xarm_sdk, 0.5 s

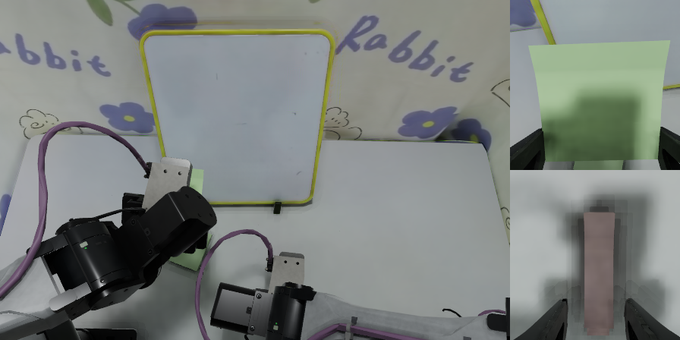R 70 -35 36, 9 0 -100, -9 -100 -1, 38. L 222 138 162, 61 -3 -79, -11 -99 -5, 75. Camera 53 7 728, 38 1 -92, 2 -100 0
right.set_servo_cartesian([69.7, -35.0, 36.3, -179.2, -5.3, -5.4])
right.set_gripper_position(362)
left.set_servo_cartesian([222.2, 137.9, 162.4, -176.7, -37.6, -8.6])
left.set_gripper_position(710)

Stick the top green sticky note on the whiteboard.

right.set_servo_cartesian([70.1, -36.7, 34.5, -179.5, -5.2, -5.5])
right.set_gripper_position(353)
left.set_servo_cartesian([290.8, 122.5, 217.1, -178.5, -52.4, -1.2])
left.set_gripper_position(692)
